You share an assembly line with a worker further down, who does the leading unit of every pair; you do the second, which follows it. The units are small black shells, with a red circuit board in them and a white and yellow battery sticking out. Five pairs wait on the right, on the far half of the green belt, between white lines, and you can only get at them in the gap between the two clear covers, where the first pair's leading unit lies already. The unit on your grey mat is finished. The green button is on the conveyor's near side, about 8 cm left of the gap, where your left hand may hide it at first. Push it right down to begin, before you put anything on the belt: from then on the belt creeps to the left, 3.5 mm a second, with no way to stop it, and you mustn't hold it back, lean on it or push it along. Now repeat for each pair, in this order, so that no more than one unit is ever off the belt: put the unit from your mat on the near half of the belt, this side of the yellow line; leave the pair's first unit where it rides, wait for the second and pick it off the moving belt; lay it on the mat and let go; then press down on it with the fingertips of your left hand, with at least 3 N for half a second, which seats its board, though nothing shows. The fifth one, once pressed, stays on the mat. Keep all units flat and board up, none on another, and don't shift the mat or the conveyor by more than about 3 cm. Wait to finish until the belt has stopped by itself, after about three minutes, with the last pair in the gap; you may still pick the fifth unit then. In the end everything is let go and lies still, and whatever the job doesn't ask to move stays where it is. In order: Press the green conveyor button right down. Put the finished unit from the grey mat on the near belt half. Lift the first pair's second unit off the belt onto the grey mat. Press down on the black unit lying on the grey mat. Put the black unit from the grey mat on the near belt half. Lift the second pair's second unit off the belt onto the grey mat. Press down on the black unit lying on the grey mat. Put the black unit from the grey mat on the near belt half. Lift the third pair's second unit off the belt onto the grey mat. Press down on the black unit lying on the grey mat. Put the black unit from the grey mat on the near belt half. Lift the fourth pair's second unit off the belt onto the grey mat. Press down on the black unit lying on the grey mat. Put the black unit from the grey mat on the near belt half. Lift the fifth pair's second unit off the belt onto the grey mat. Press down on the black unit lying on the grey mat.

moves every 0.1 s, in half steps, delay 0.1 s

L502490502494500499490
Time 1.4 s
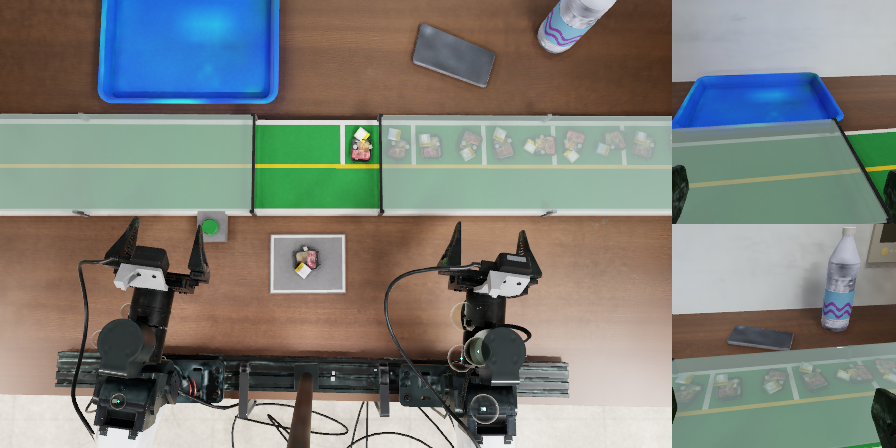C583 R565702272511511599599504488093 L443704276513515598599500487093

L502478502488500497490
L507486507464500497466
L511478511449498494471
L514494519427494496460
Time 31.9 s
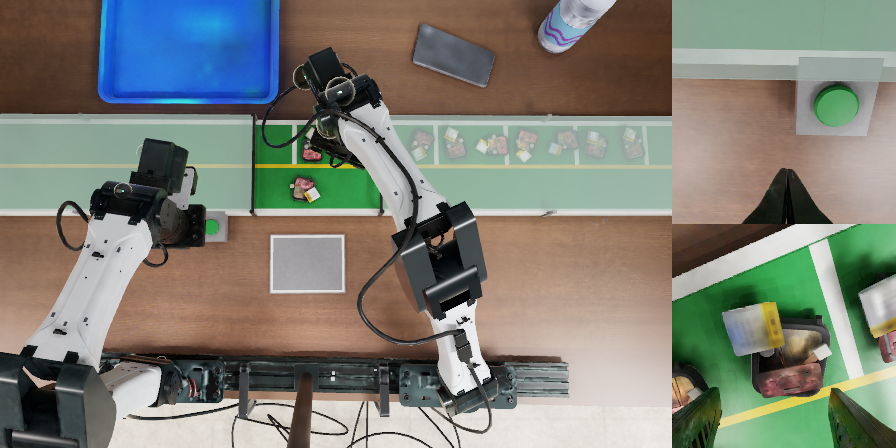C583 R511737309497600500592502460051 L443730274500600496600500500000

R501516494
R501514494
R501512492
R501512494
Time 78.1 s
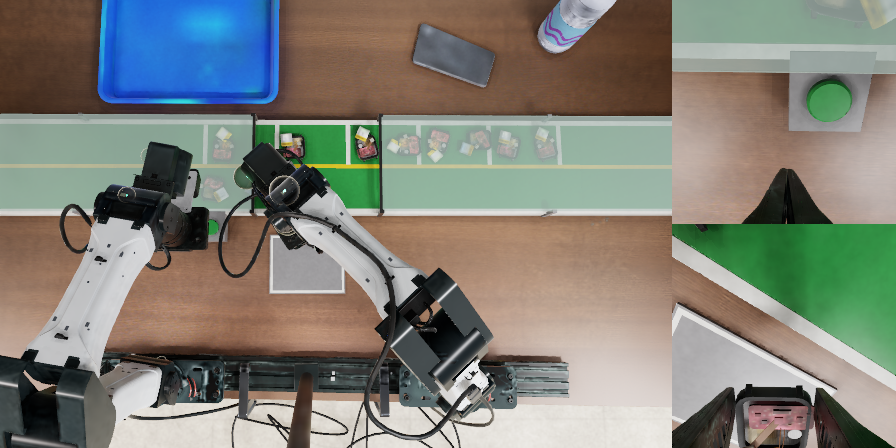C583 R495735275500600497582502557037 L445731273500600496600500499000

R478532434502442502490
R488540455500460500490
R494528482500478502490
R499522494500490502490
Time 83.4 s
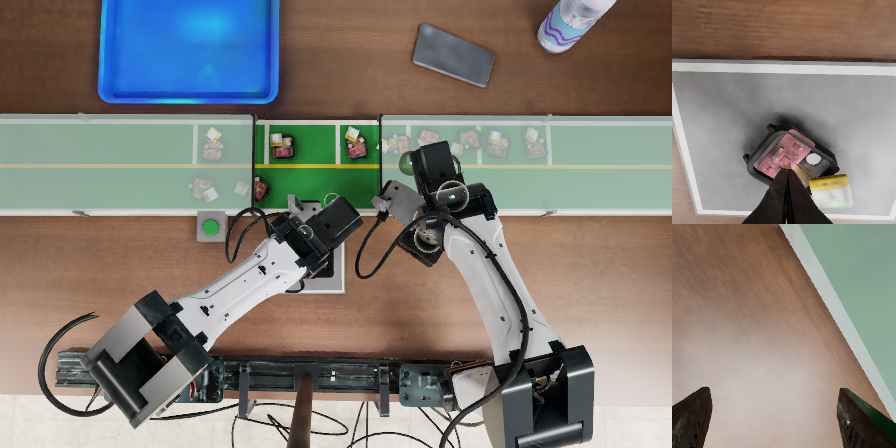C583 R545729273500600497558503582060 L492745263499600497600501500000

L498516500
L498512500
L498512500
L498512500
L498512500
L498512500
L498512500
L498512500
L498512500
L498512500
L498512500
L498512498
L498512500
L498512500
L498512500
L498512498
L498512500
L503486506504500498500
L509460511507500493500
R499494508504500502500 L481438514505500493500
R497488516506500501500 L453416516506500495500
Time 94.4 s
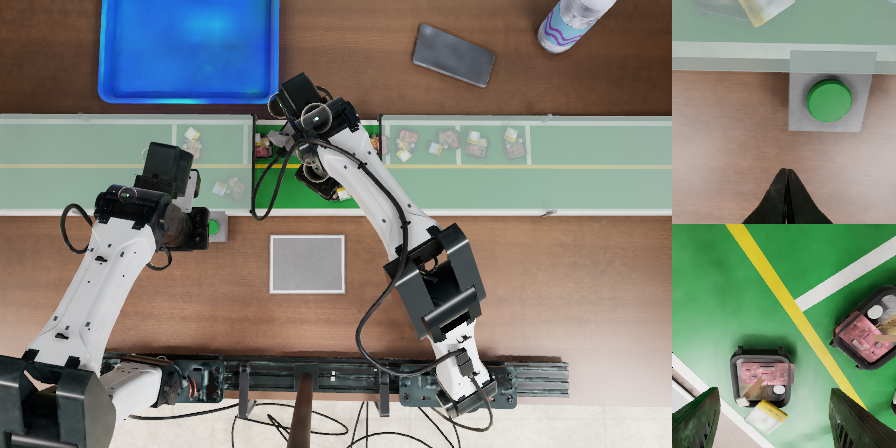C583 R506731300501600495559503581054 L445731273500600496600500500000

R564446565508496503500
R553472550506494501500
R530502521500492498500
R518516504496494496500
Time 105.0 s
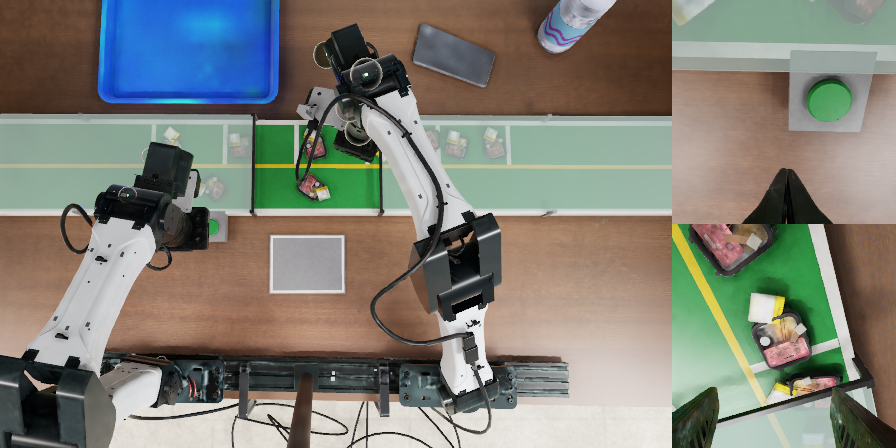C583 R518726314499600500532500595052 L445731273500600496600500500000

R510542495493434495500
R507538493494454497500
R507538493496468496500
R509540491494482497500
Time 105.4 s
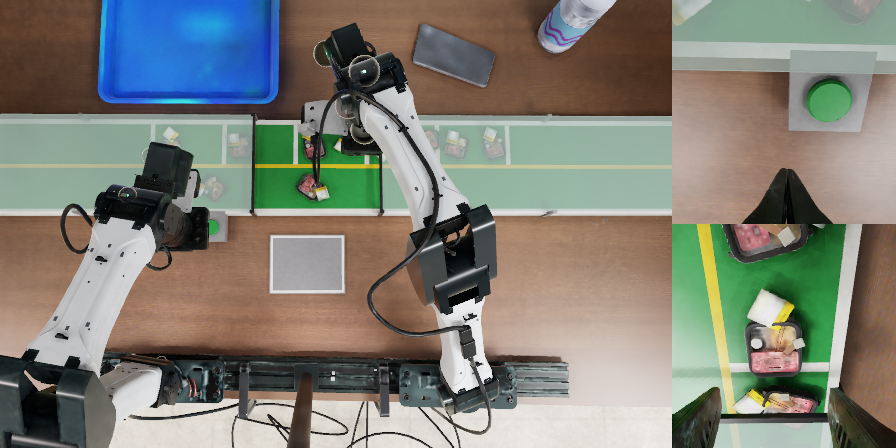C583 R518729315501600499502501600051 L445731273500600496600500500000

R509538487494490497500
R509532487494494497500
R509526487494496497500
R507522489494498497500
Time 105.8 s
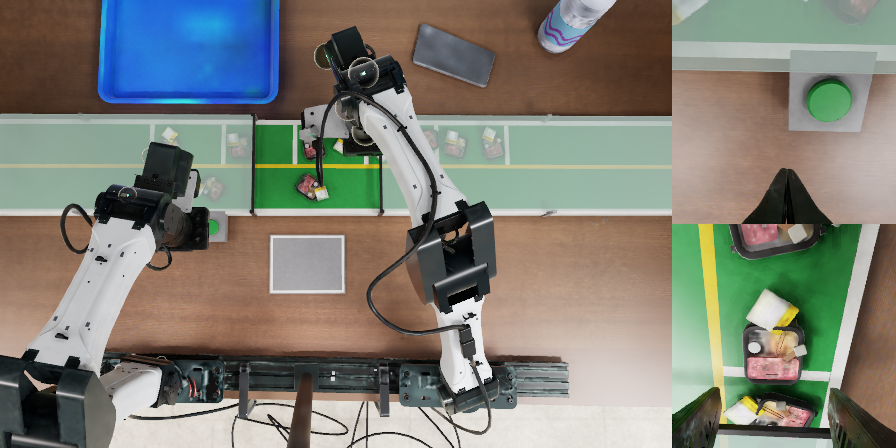C583 R518731315501600499497501600051 L445731273500600496600500500000

R507522489494498497500
R507522489494498497500
R507518489
R507516491
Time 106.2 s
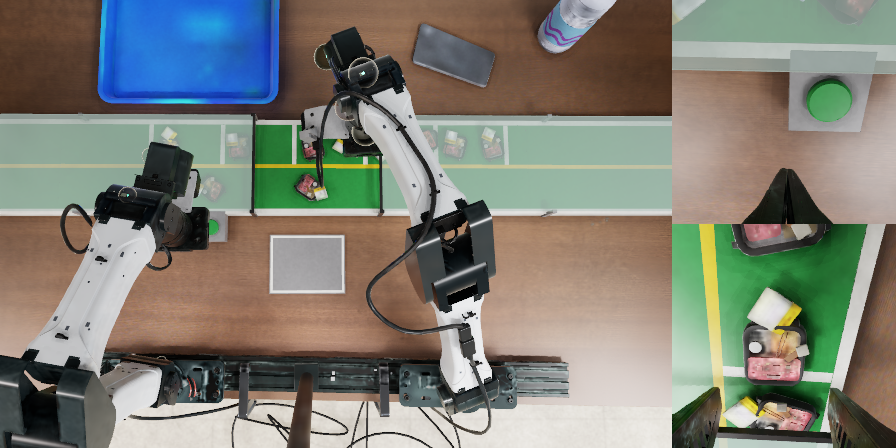C583 R518732315501600498496502600051 L445731273500600496600500500000

R505512493
R504508496
R502504498
hold
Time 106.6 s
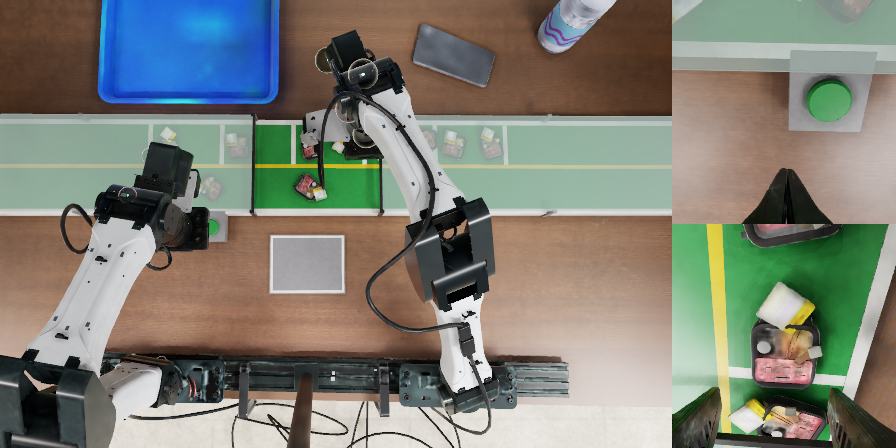C583 R519734314502600496495504600051 L445731273500600496600500500000

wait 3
R500506504
R499514506
R499522506
R499524506
R500522502
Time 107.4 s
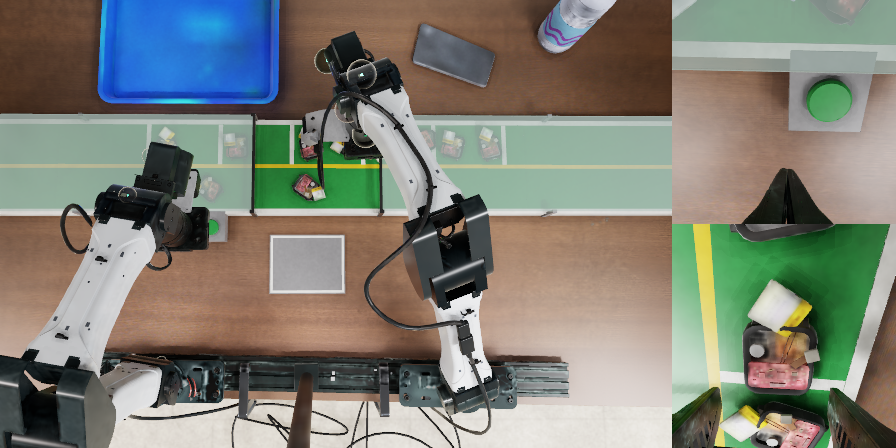C583 R519736315502600496495504600051 L445731273500600496600500500000

R500518502
R500512500
R500510500
R500506500
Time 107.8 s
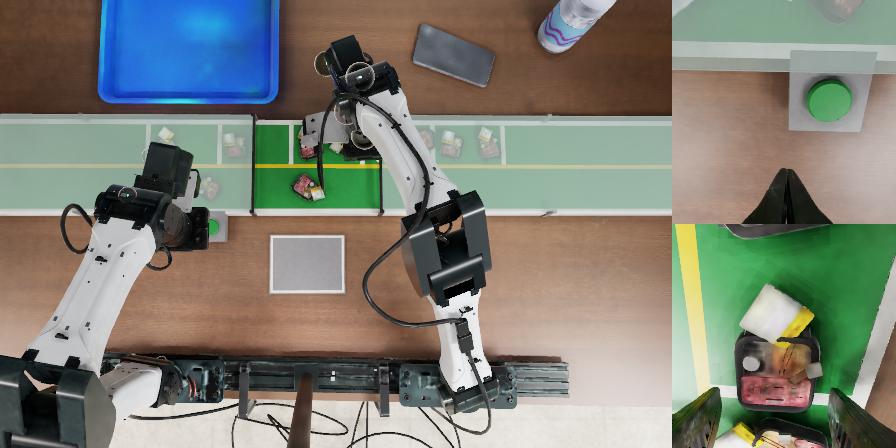C583 R518739315502600496495504600051 L445731273500600496600500500000

hold
hold
hold
hold
R500500502502502500477
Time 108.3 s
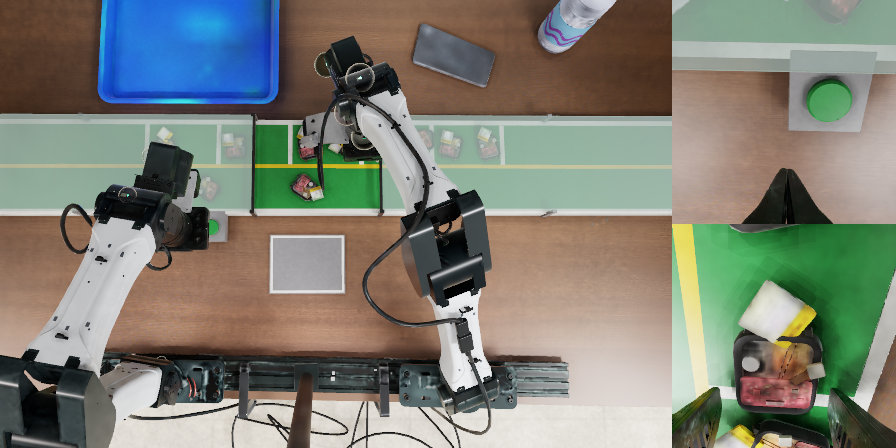C583 R519740315502600496495504600051 L445731273500600496600500500000

R500500500502502500477
R500498500500502500489
R500498500500500500492
R500496500500500500492
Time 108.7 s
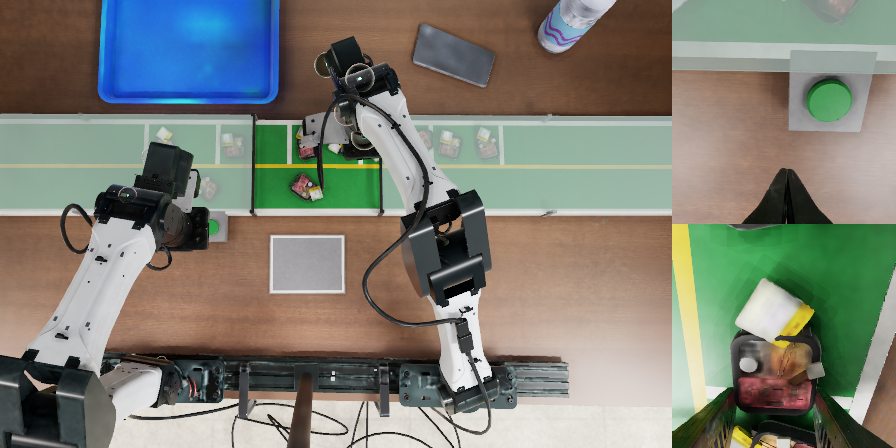C583 R518740315502600496495504600037 L445731273500600496600500500000

R500496500500500500492
R497474510508500503490
R492452521514500505490
R495450510510500503490
R498446500506502503490
R490430479508510503490
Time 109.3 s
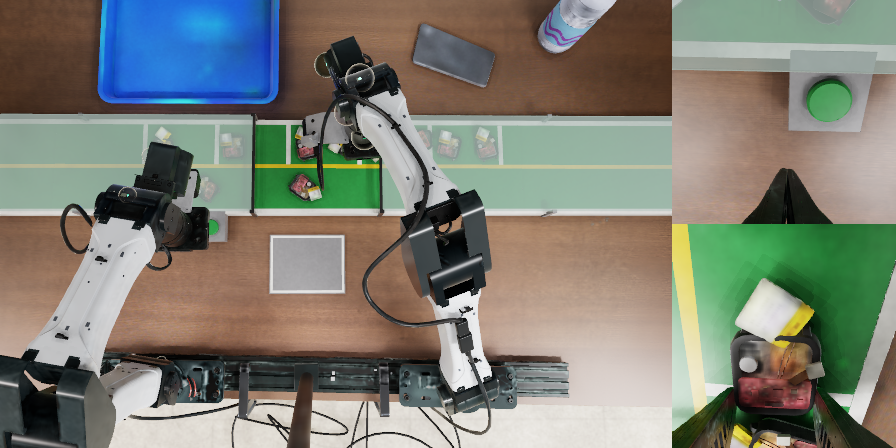C583 R518740315502600496495504600037 L445731273500600496600500500000

R480414460508516505490
R465414425510530505490
R451426398511538507490
R441448377508546505490
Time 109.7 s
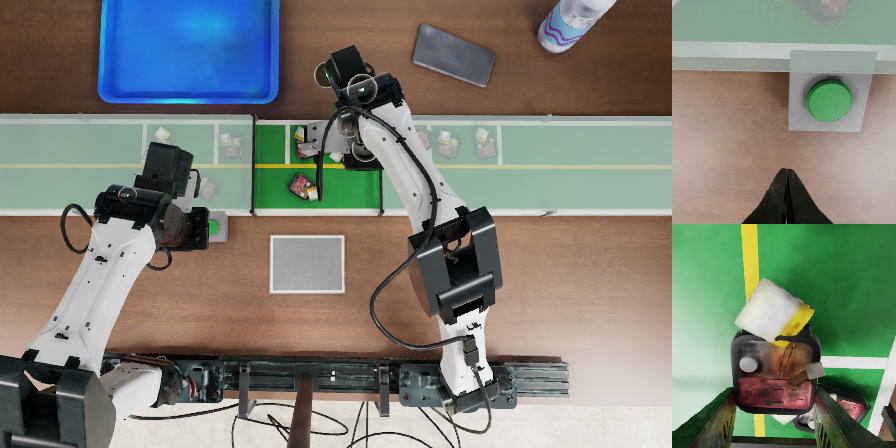C583 R518734306503600496504504600037 L445731273500600496600500500000

R441464375507552507490
R447478376507558507490
R449486378507560507490
R447496378505560508490
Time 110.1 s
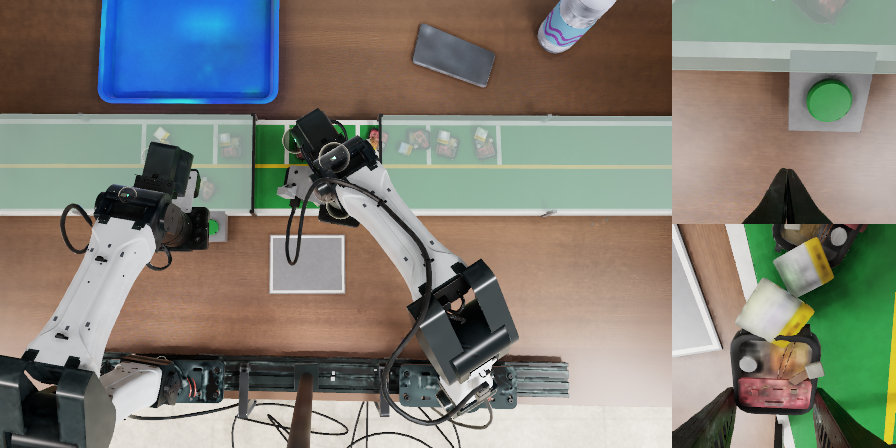C583 R510732284503600496524503597037 L445731273500600496600500500000

R447504378505560508490
R457526395502556504490
R466544411500550502490
R477544444500540502490
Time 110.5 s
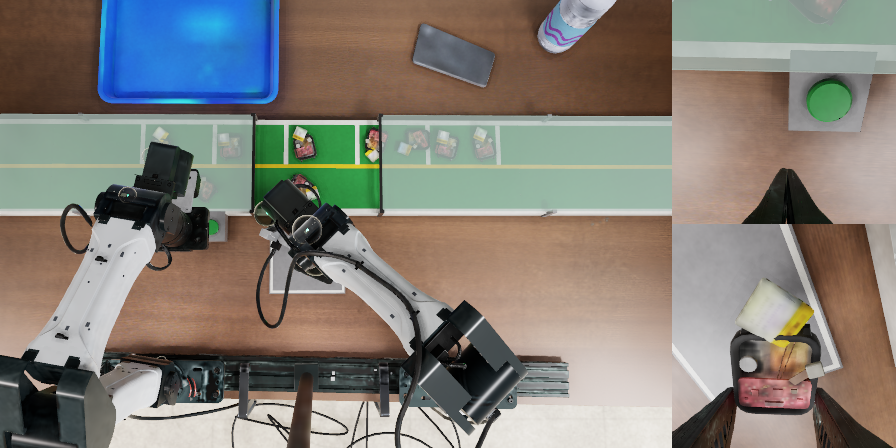C583 R503738264502600497545502589036 L445731273500600496600500500000

R485534463500530502490
R487522485502520504490
R491520491500512502490
R493518493500506502490
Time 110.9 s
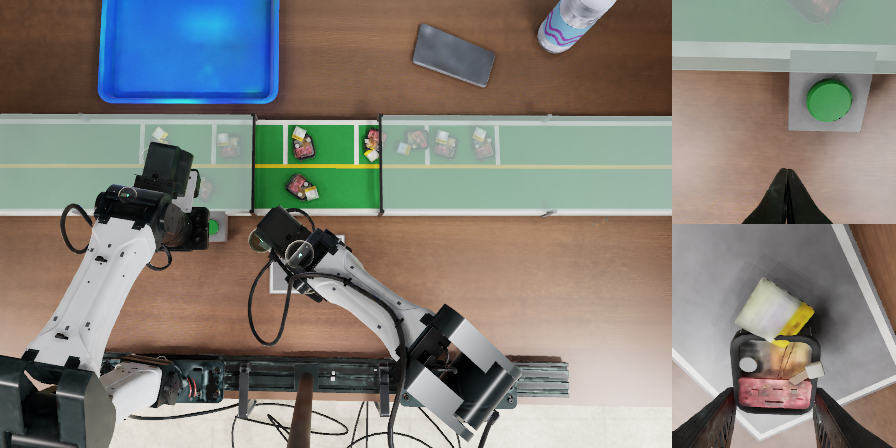C583 R502744258501600497557502582036 L445731273500600496600500500000

R491514493
R492506495
R492502495
R490500495
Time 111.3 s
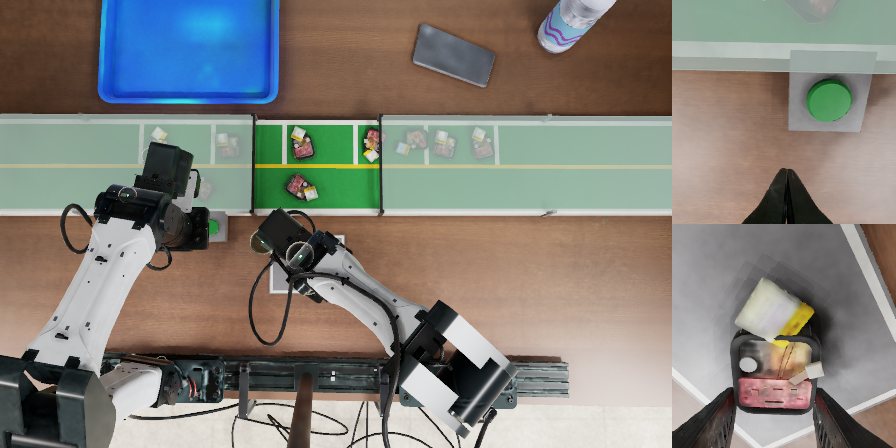C583 R502746258502600497558502581036 L445731273500600496600500500000

R492498495
R490498497
R490498497
R492498497
R494498499
R496498500
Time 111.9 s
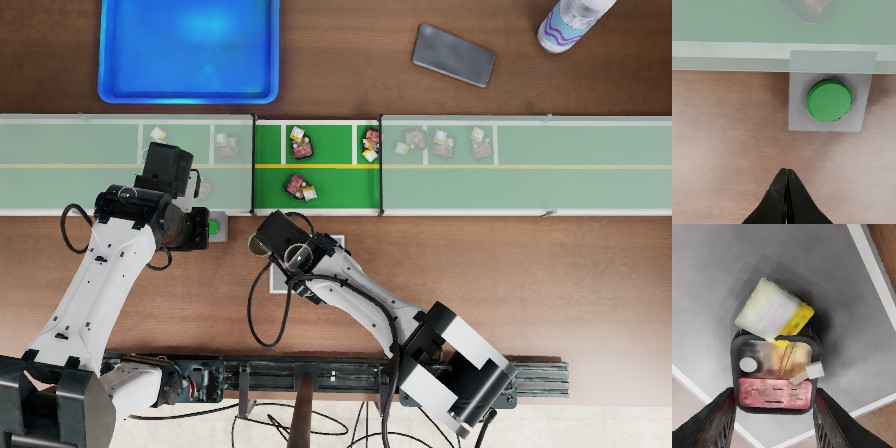C583 R501746257501600497558502581037 L445731273500600496600500500000

hold
hold
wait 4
R485482509505500506520
R474466520509500511520
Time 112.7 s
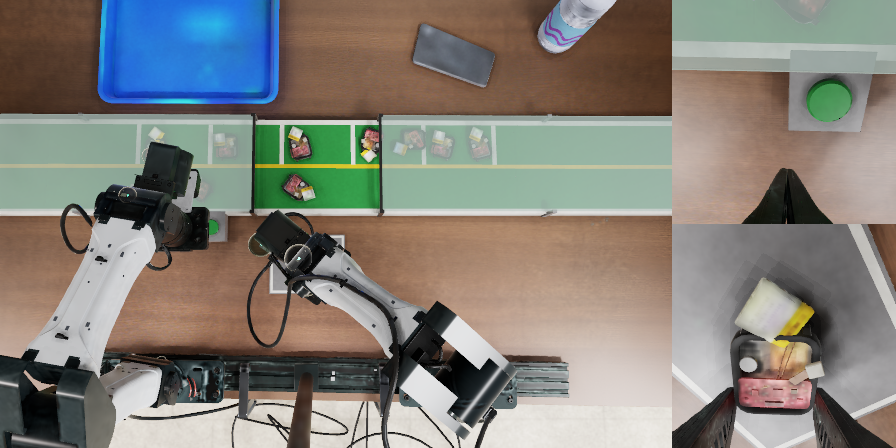C583 R501746257501600497559502581037 L445731273500600496600500500000

R476454520509500511513
R480442520509500511500
R515430515505500506500 L501492506504500500500
R549422514502500502500 L501486510506500497500
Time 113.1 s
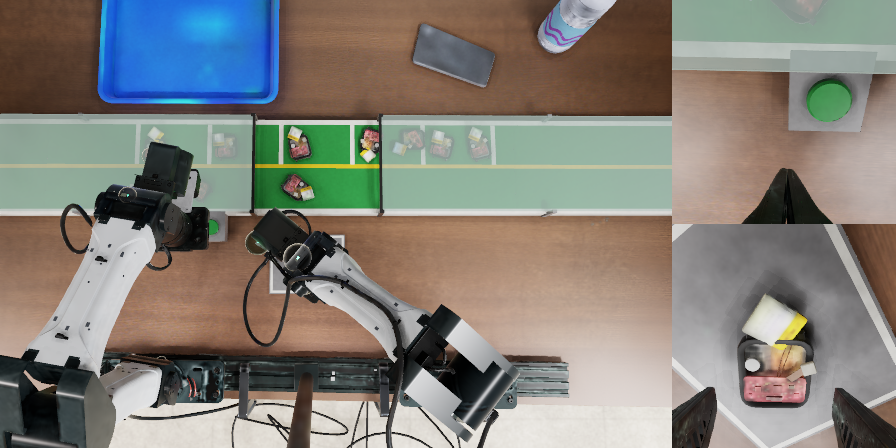C583 R500743258499600498558502581055 L445731273500600496600500500000

R585422531 L513484513506500497500
R611426550507496505500 L527482514506500497500
R635440552506494501505 L561484505
R646458543504488498505 L590488492
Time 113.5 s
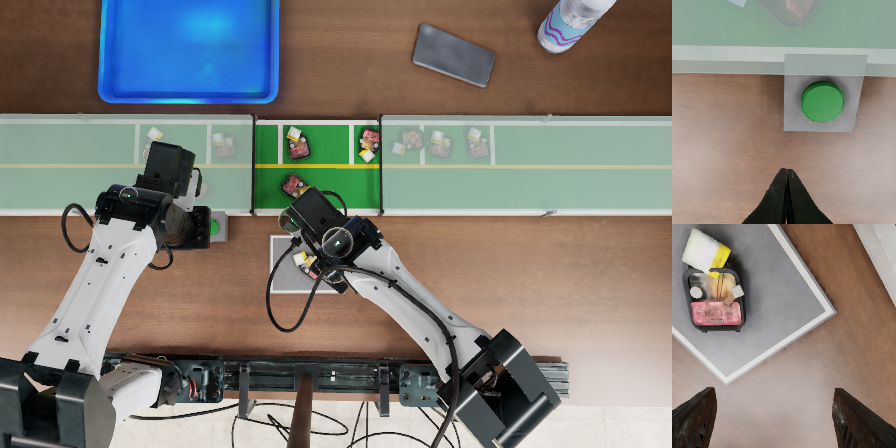C583 R511733262498600499562502578055 L445730273500600497600500500000

R634470538502484498500 L622492477
R622474537504482498500 L642496471502492498500
R595486526500482498500 L654504468500488498500
R573494514498482496500 L654514466498484498500
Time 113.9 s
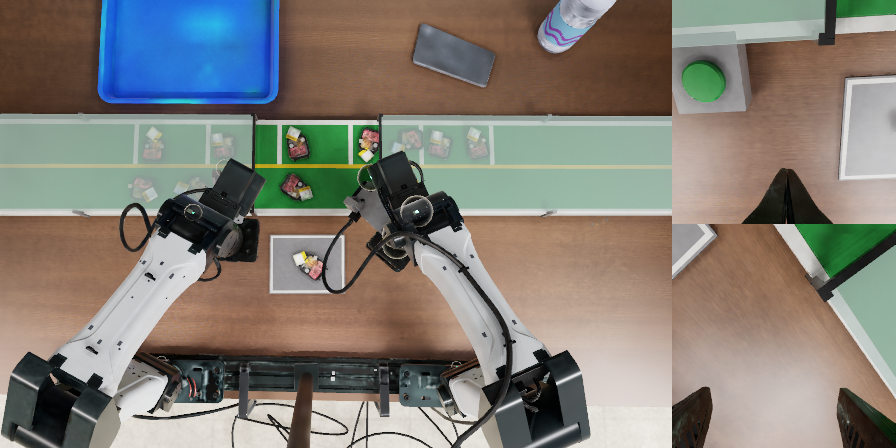C583 R535727272498600501564501577059 L468728269501600500600499493000

R550504502496484496500 L644522467496482498500
R538512495492488497500 L636526472498480498500
R527514492492490497500 L605530483498482498500
R521516490492492497500 L577534487498484500500
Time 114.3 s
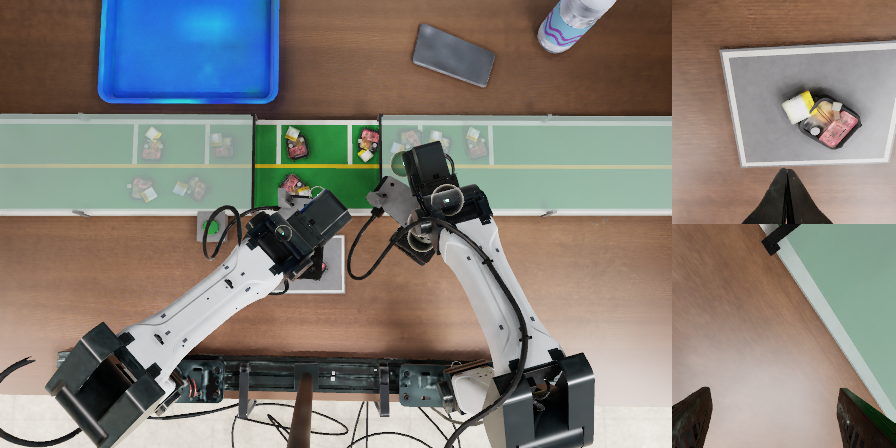C583 R542727274499600500561500579059 L488730263500600498600500493000

R515512489494494499500 L537540489498486502500
R513510489494496499500 L517544488496490504500
R511508489496496498500 L503538492496494504500
R511506489 L495538490497496506500
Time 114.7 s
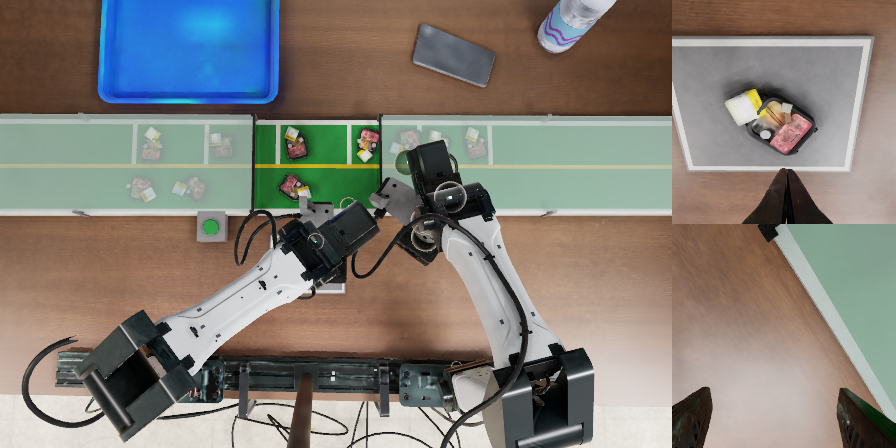C583 R544728274499600498559502581059 L498735261501600498600499499000

R511506489 L493532489497498506500
R509504491 L491528489495498507500
R507502493 L491526491495498507500
R506502495 L491526491495500507500
